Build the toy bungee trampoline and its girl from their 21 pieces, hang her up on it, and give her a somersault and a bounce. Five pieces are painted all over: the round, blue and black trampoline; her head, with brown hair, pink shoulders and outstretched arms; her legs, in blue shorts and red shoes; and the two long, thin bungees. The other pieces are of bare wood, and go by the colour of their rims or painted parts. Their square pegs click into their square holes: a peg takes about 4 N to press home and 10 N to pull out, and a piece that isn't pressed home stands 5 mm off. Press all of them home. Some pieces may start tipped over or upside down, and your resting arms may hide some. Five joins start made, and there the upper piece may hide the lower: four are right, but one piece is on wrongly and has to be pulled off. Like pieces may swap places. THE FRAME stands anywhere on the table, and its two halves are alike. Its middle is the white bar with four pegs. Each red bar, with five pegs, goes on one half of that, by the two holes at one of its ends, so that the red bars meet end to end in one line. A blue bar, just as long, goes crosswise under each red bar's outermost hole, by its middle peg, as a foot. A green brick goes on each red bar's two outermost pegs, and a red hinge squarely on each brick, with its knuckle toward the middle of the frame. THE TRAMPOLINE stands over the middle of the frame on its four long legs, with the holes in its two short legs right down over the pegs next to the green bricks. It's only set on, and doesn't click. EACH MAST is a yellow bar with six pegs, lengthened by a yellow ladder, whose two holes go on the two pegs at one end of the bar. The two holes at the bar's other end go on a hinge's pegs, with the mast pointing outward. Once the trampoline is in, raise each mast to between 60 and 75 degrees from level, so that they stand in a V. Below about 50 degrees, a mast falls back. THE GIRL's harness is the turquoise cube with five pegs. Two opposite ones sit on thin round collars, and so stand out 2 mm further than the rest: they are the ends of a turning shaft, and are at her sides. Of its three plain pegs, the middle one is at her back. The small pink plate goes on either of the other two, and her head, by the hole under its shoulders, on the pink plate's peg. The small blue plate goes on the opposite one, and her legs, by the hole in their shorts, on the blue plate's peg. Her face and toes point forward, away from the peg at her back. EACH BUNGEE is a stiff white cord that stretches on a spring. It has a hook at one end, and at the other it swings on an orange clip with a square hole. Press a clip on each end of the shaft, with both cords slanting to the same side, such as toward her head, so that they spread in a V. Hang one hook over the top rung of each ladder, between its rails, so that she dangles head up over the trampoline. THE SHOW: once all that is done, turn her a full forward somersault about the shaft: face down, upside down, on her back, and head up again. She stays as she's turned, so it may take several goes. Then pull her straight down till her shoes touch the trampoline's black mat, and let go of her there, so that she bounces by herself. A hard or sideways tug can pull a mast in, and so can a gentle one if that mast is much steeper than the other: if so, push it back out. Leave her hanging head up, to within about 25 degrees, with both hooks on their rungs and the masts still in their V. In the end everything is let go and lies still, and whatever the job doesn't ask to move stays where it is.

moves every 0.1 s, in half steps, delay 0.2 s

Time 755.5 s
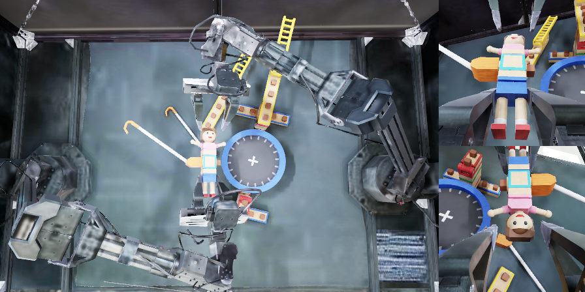C583 R493667281487546412404474500047 L490672254488543589403475499030

R500512527500508497500 L502498494
R500512527497508498500 L501498496
R500512527497508498500
R500510527500508497500
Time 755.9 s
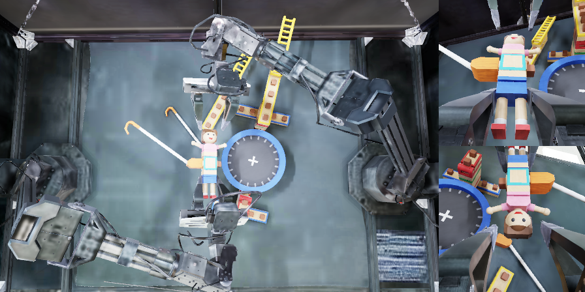C583 R493667281487545412404474500047 L491672254489543590403475500030

R500510527500510497500
R500512527500510497500
R498514523507512487500 L481482481498502499490
R496516519515516479500 L465468463
R494512518515516479500 L464464461
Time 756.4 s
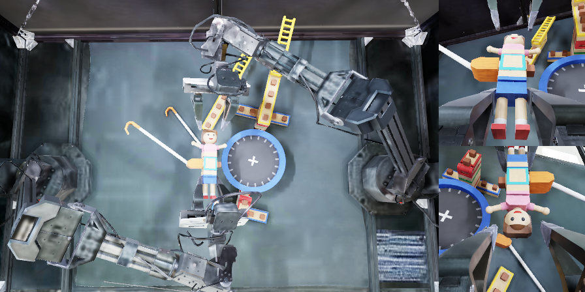C583 R493667281487545412404473500047 L491672254489543590403475500030

R493512513519516481500 L455470457
R492516511521516481500 L444478454497498500490
R495514514519514484500 L448482460
R497522515520516482500 L442486458
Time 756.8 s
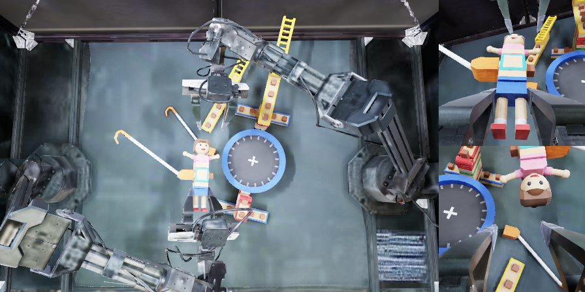C583 R493671281489555417401487505047 L484667246490543590403475502030

R497526515521518481500 L435488457
R498522516519516484500 L440490464
R497524518521516485505 L435490463
R499528519523518482505 L430492464
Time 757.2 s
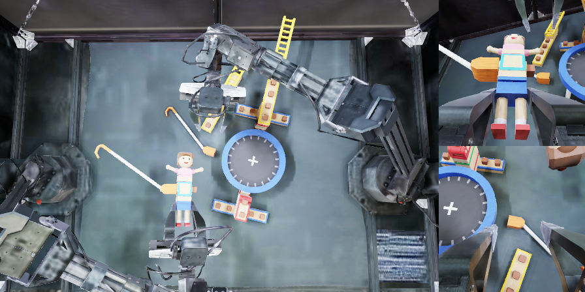C583 R492675281491566425401497510047 L475666238490544589403475502030

R498524520522518484500 L436492469502498501490
R499528522525518483500 L460496483
R500532524530520482500 L480498498
R500534530535522483505 L491498506
